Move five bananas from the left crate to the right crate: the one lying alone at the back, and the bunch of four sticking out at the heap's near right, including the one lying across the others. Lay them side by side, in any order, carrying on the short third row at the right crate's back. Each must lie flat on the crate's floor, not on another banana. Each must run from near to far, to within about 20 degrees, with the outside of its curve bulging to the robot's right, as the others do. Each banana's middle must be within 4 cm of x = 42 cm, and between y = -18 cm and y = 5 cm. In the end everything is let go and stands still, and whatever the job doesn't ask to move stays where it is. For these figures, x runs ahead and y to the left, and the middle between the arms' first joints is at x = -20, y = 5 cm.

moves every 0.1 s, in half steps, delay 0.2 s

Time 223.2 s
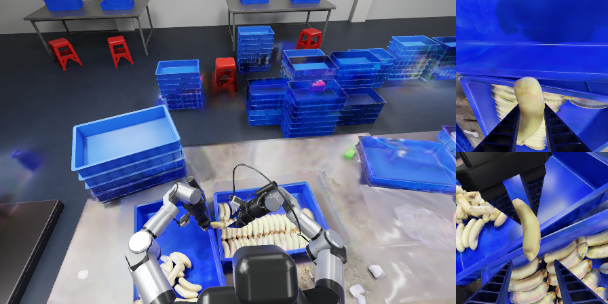C545 R499764390425567501521522595054e593729346 L477774390528596494476514596031e425709336

R494498498
R494498500
R494498500
hold
hold
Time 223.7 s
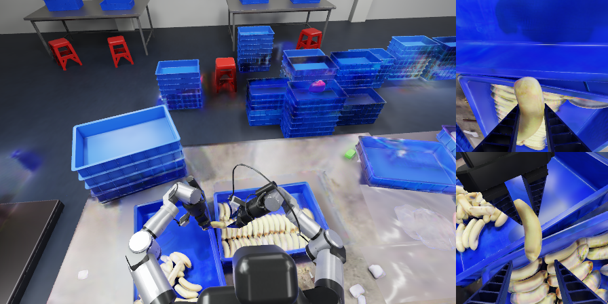C545 R498764390425566501521522595054e593729346 L477774390528596494476513596031e425709336

hold
R492506500
R484512501498500502500
R468524500
R458532502498500502500
R456534500498498504500
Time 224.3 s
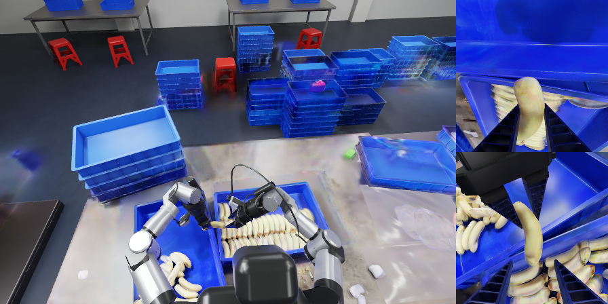C545 R496765390425566501521522595054e590730346 L477774390528596494476513596031e425709336

R458536502
R470528501496500500481
R482516499498500500481
R494506502500500500468
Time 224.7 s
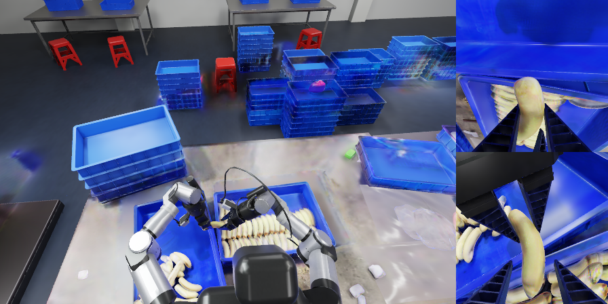C545 R487772390423564499519524595050e584733346 L477774390528596494476513596031e425708336

R498504498500500500477
R500504498500500500483
R502504498500500500483
R502504498500500500483
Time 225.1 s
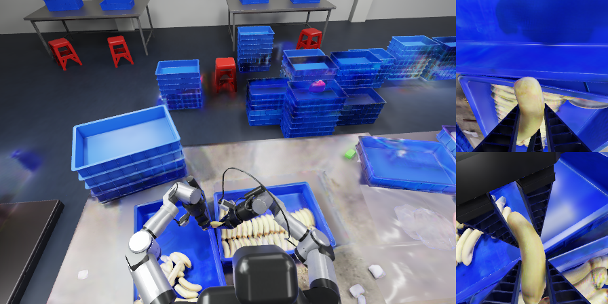C545 R485772391423564499519524595031e582733347 L477774390528596494476514596031e425708336

R502504500 L502500500500500500514
R502504500 L502500500500500500505
hold
hold
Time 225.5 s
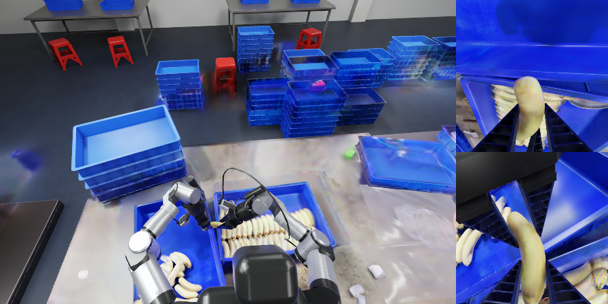C545 R485773390423564499519524595031e582734347 L477774390528596493476514596036e425708336

hold
hold
hold
R504500500 L490498500500500500514
R506500500 L480494499500500500514
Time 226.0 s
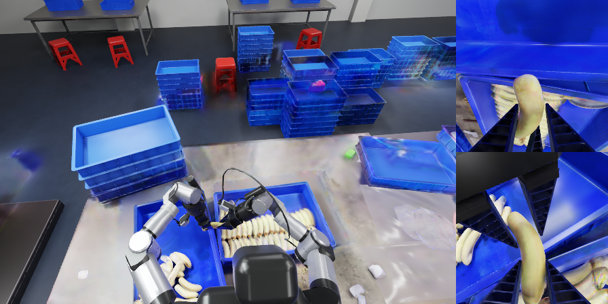C545 R485773390423564499519524595031e582734346 L477774390528596493476514596037e425708336

R526500503 L456490492498500502510
R546498508500504500490 L441488481496502504500
R563504525500520498490 L438496455491508514500
R570508536500534498490 L443504429487514521500
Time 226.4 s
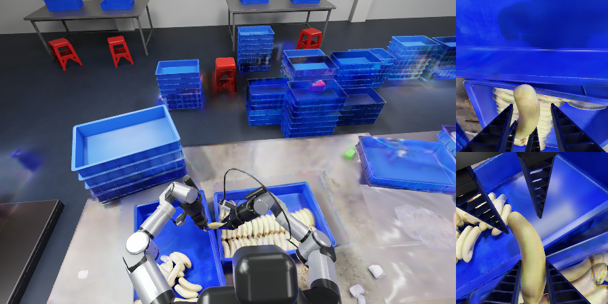C545 R488774390423564499520524595031e585734345 L471772389527596493477514596050e422707334

R568514549500550500490 L455516406480518531494
R557516559502560500490e544530464 L463520392478520535494
R555518565502568498490e526532467 L470524380476526537491
R555516571502576500490 L464524376476526541494
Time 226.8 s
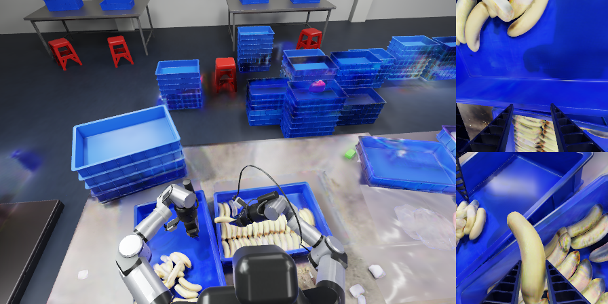C545 R502777400428565522548525584031e596737341 L461774373509598480483521596048e418705331

R553518571502576500490 L472530380476526539493e513484511
R549524564500574500490 L479534389476526535495e523486517
R535536556500570500490 L495546408483520529500
R527546551500566498490 L512556422485516523500
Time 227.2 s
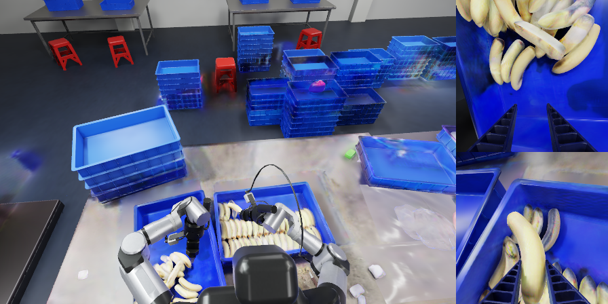C545 R516781416453566558587523544031e596743336 L456779348478591465492534594039e420704333

R514556537498550498490 L521556445489510515500
R501556528498538500490 L522550463494506510500e543510524
R497544518498526500490e446518495 L515534479498504506500e533490518
R494532508500514500490 L504518490
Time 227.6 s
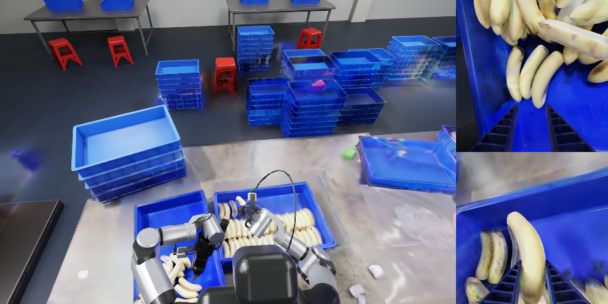C545 R521791426483566573597523503031e584749336 L459790334462584460495541591037e427708337

R498514506500508502490 L500508496
R498506500
R494498500
R494496500
